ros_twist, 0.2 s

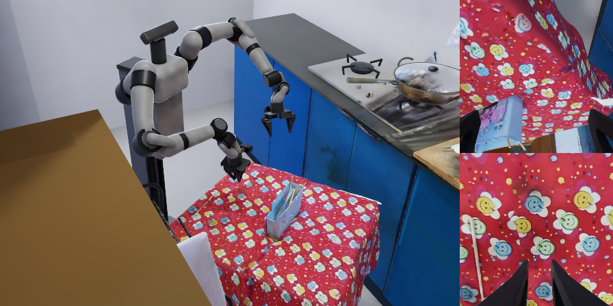R 359 -6 122, -1 16 -99, 100 8 1, 19. L 374 305 184, 30 -21 -93, 57 82 0, 89. Camera 1190 -1269 1278, -47 68 -56, 82 57 0

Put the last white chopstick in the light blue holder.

right_twist: {linear: {x: -0.210, y: -0.045, z: -0.096}, angular: {x: -0.35, y: -0.06, z: 0.00}}
right_gripper: {position: 0.020}
left_twist: {linear: {x: 0.000, y: 0.000, z: 0.000}, angular: {x: 0.00, y: 0.00, z: 0.00}}
left_gripper: {position: 0.089}
